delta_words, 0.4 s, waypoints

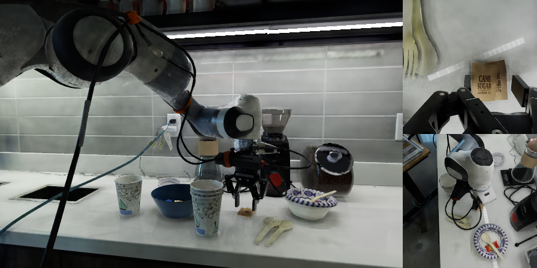R 140 297 715, 0 100 0, -84 0 54, 54. Camera 325, 0 9 100, 100 1 0

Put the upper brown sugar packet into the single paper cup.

R right 5 down 22 near 3 tipaway 0 open 1
